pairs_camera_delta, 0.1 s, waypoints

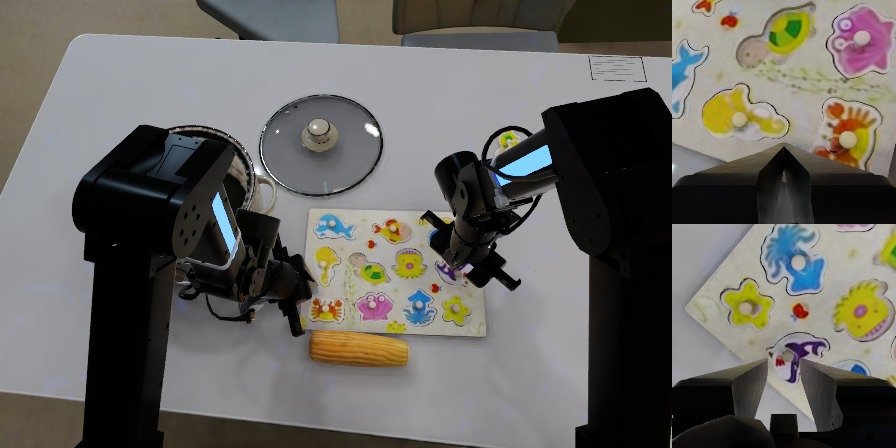R 201 75 860, 8 48 87, -67 -62 40, 29. L -38 101 886, 51 18 84, 26 90 -35, 0. Camera 850, -6 -46 -89

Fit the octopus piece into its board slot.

R: position x=-1 y=-13 z=-14 rotation rx=+0.4 ry=-2.3 rz=-3.7 grip=+1 | L: position x=-12 y=+16 z=+4 rotation rx=-2.4 ry=-3.2 rz=+0.7
